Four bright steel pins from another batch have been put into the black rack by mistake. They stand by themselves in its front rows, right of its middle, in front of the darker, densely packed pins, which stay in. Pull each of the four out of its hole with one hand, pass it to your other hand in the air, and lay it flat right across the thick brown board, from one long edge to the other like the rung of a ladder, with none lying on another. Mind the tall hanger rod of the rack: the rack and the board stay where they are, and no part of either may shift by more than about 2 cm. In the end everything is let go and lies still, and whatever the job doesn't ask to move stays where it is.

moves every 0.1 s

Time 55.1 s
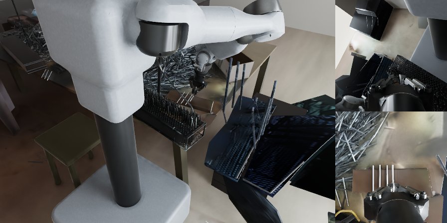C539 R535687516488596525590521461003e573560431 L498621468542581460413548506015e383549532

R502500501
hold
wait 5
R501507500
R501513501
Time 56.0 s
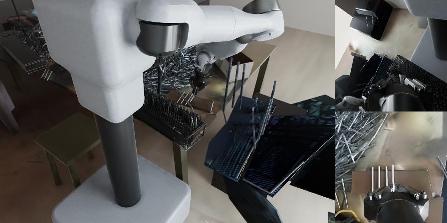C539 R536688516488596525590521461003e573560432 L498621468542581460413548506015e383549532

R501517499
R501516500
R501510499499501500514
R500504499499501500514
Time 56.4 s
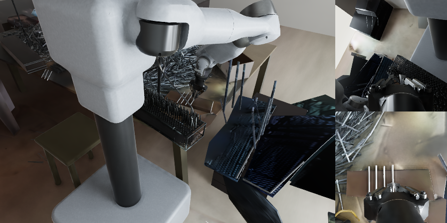C539 R536693516488596524589521460009e572563433 L498621468542581460413548506015e383549532

R500501500500500500511
hold
hold
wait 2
R502486495
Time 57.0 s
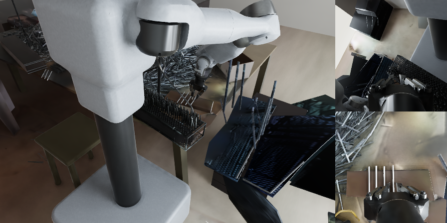C539 R536693516488596524589521461016e572562432 L498621468542581460413548506015e383549532

R503471492
R506457492
R504453490
R504457489
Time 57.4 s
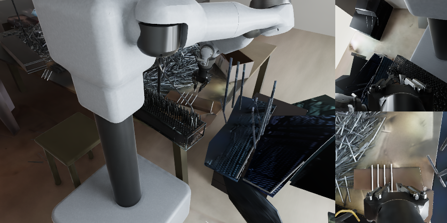C539 R539677512488596524589521460016e577553426 L498621468542581460413548506015e383549532

R502461491
R501478494
R500492499
hold
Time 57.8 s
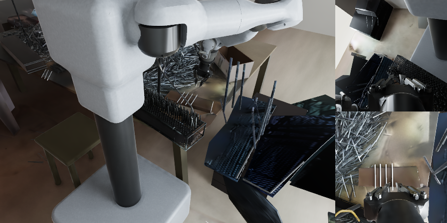C539 R539669511488596525589521461016e578548422 L498621468542581460413548506015e383549532

hold
hold
hold
hold
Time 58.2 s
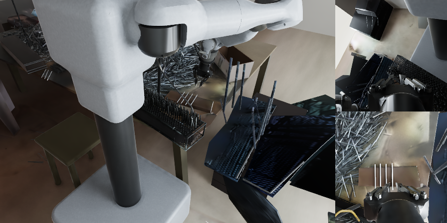C539 R539669510488596525589521461016e578548422 L498621468542581460413548506015e383549532

hold
hold
hold
hold
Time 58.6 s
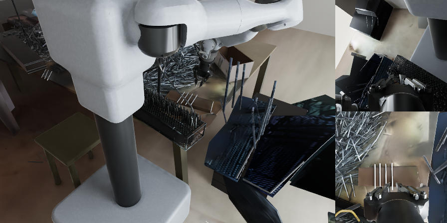C539 R539669510488596525589521461016e578548422 L498621468542581460413548506015e383549532

hold
hold
hold
hold
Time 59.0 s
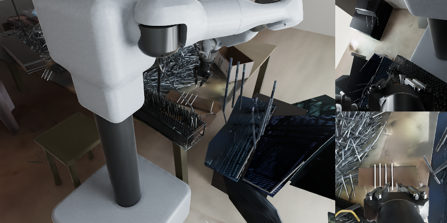C539 R539669510488596525589521461016e578548422 L498621468542581460413548506015e383549532

done
